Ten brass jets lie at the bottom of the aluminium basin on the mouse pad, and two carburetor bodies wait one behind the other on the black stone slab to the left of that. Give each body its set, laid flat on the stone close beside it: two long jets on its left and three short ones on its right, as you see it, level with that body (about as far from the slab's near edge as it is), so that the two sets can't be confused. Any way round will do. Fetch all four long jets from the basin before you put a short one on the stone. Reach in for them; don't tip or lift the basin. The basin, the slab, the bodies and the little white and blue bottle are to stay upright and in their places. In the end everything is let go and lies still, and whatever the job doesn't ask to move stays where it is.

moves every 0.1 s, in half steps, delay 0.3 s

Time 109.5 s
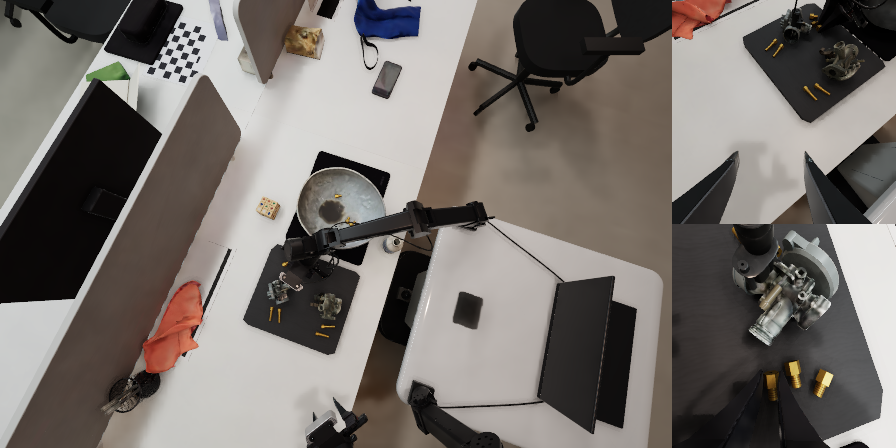C578 R468738258460581457418489556016 L495703171460575553581502559060

R501488489
R499488492
R497490499
R498492501
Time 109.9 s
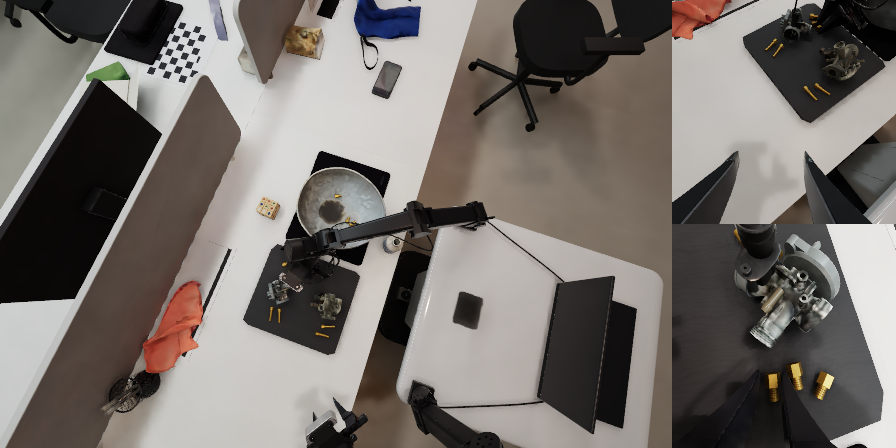C578 R468738257460581457417488555022 L495703171460575553581502559060

R498494501
R498494501
R498496501
R498496501
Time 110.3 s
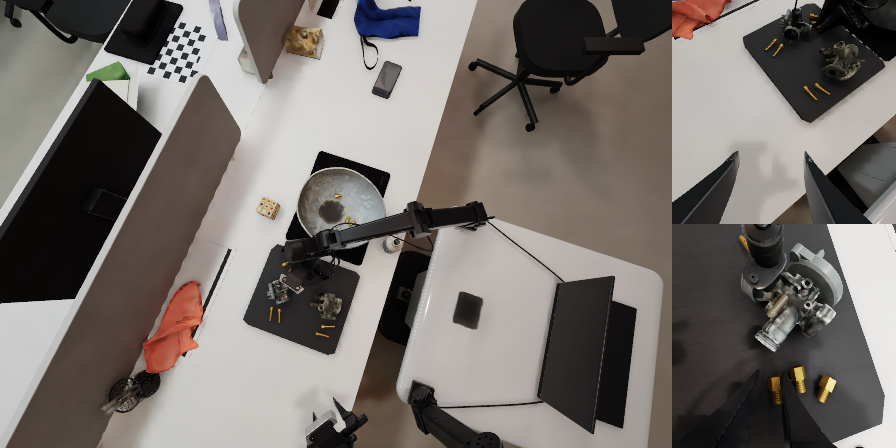C578 R468737256460580456417488555022 L495703171460575553581502559060

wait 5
R504478507
R511456513500502500500
R519424527504512499500
R525408538508520499500
R532410555513528496500
R534418565515534493500
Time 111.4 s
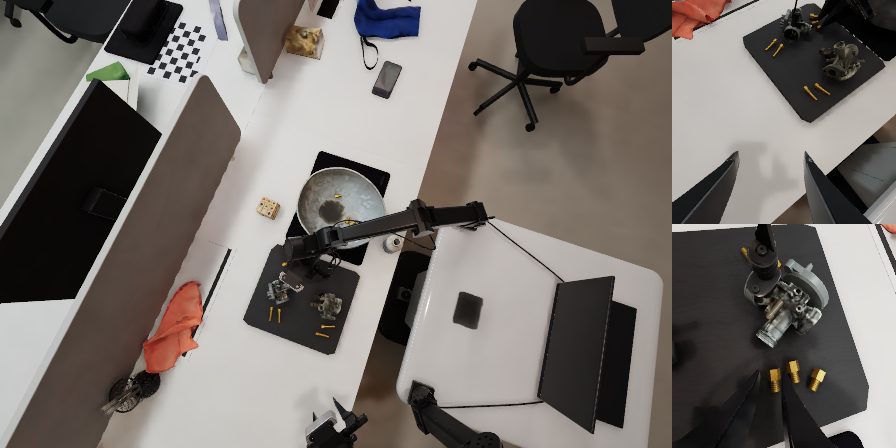C578 R468733257459580456418488555022 L495703171460575553581502559060

R537452574515534489500
R537476576515532487500
R536494570515528487500
R536504570515528487500
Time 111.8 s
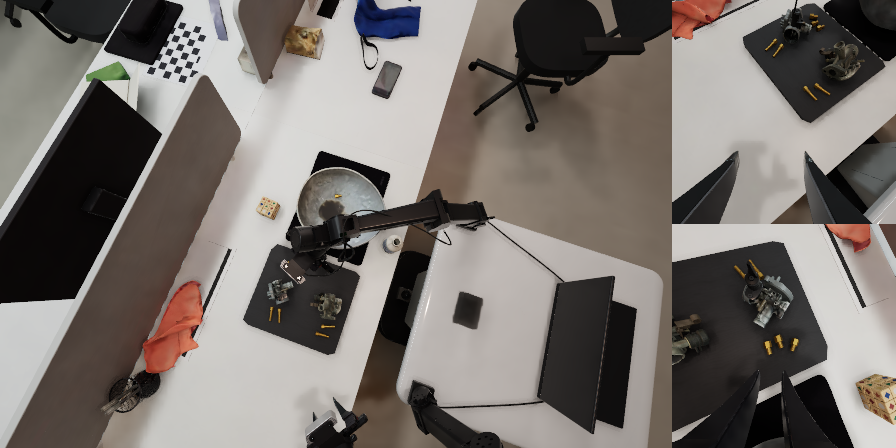C578 R474712267452582468428485568022 L495703171460575553581502559060

R538508572513528487500
R532510565511526488500
R530510566513526487506
R535512569513528487506
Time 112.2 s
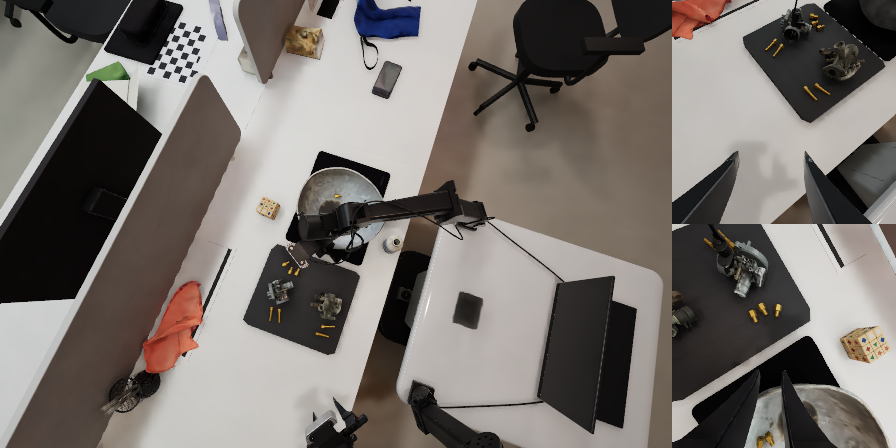C578 R480708278454587481439484577022 L495703171460575553581502559060

R534512567513526487500
R533508569511528490500
R537510570511528488500
R537510568511526488500
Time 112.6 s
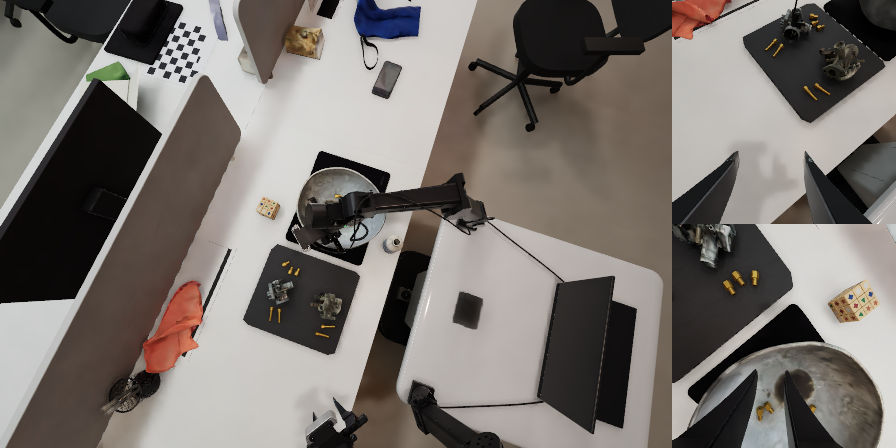C578 R487709291458591495452483586027 L495703171460575553581502559060

R535512569511526488500
R537516570510526486500
R541518573510526486500
R537534568510526486500
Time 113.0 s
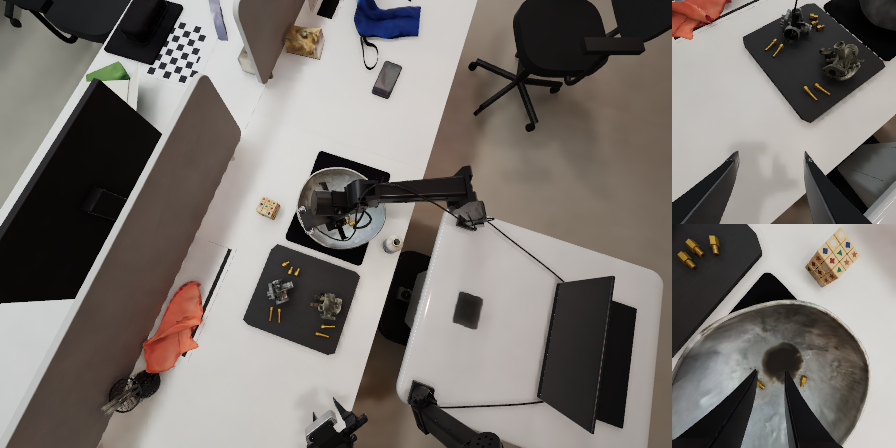C578 R492708302462592504464481592027 L495703171460575553581502559060

R532550561508524487500
R529558556509524489500
R516536537508514493500
R509534527507510496500
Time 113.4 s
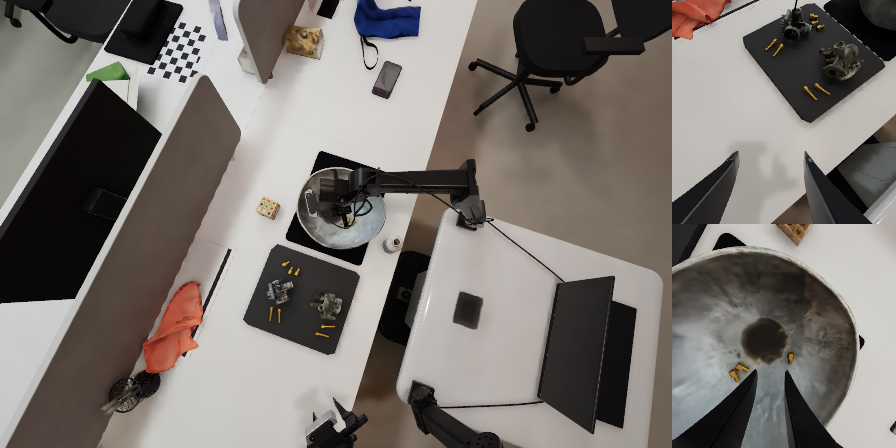C578 R499711314470594513478479595027 L495703171460575553581502559060

R507540523505510496500
R510548524506510494500
R507540523506510494500
R506536517504506494500
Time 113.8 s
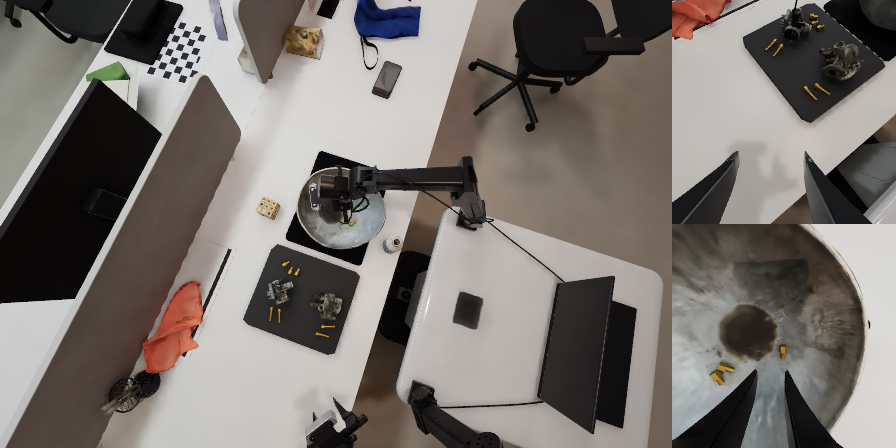C578 R503719321476595518487478597027 L495703171460575553581502559060

R507534516504504494500
R505530515505502496500
R504528511505502496500
R504528511505502496500
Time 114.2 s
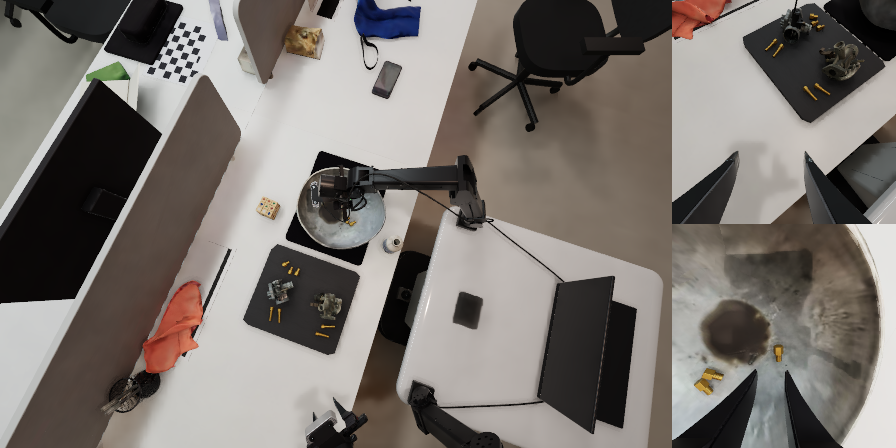C578 R504724324478596520491478597027 L495703171460575553581502559060

R506528513504502494500
R506528513504502494500
R506522511504500494500
R505518509504500494500
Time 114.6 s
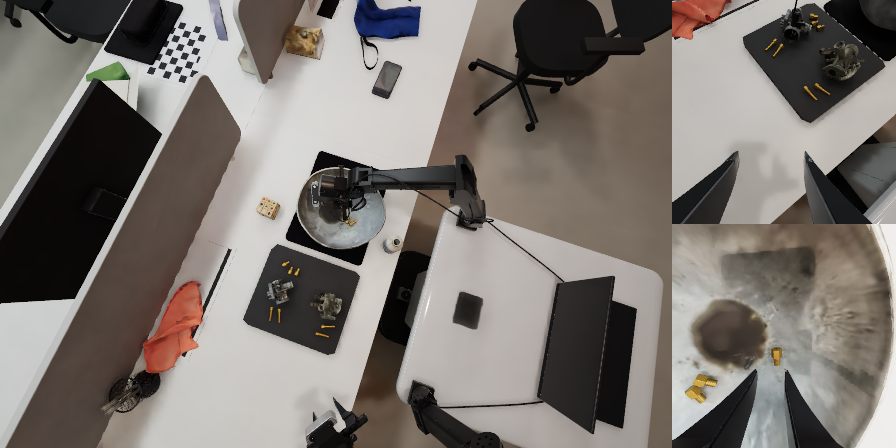C578 R504727325478595521492477597027 L495703171460575553581502559060

R506514506504500494500
R506514506505500496500
R506512506505500496500
R506512506505500496500
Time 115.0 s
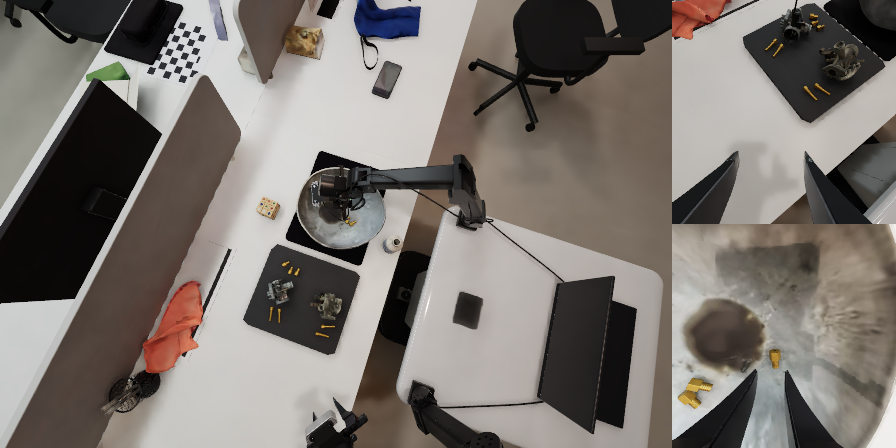C578 R504729326479596521493477597027 L495703171460575553581502559060

R504508505
R503506501
R502504499
hold
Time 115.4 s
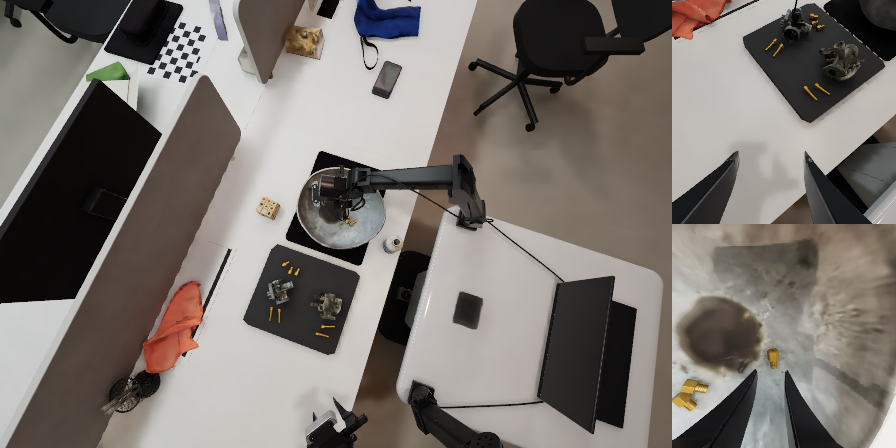C578 R504730326480595522493476597027 L495703171460575553581502559060

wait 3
R497516503
R496528506
R496528506
R494520508
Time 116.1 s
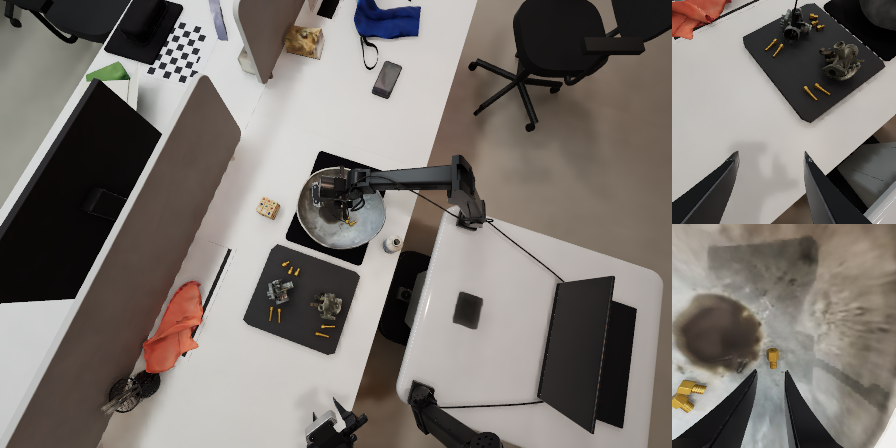C578 R505731327480595523493475597027 L495703171460575553581502559060

R494516508
R496516508
R496514506
R495514504
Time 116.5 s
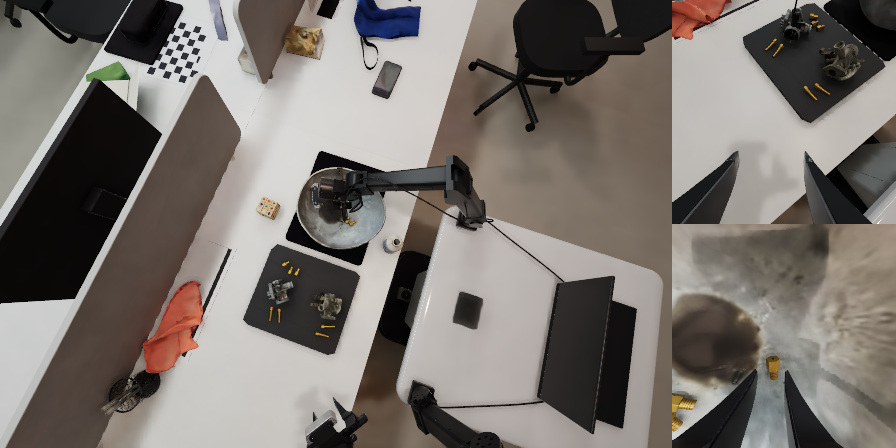C578 R504736327481595523492475597027 L495703171460575553581502559060

R495512504
R497510505
R497508505
R497506503
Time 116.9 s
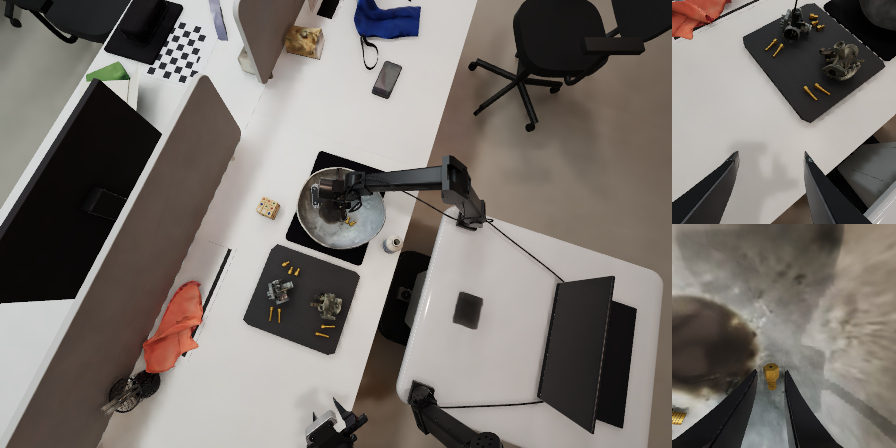C578 R504738328481595523492475597027 L495703171460575553581502559060

R499506503498500501472
R499506503497500499472
R501504502497500499485
R501504502497500499486
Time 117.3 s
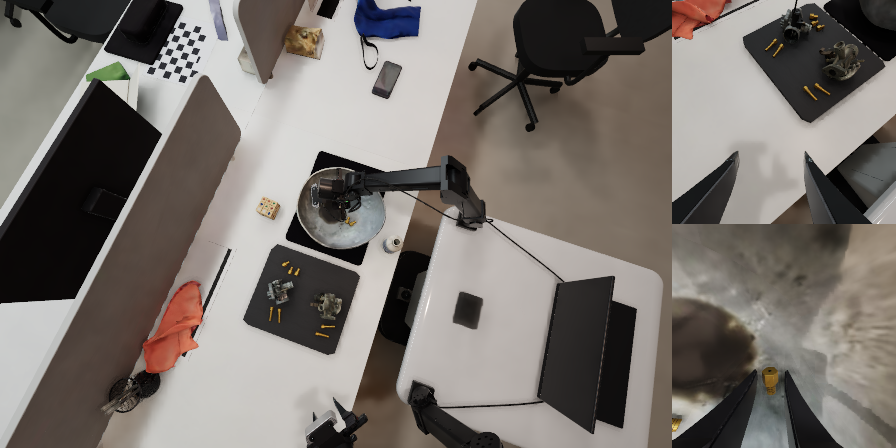C578 R503739328480595523492475597021 L495703171460575553581502559060

R501504502497502499486
R500504500498500501486
R500504500
R499504498
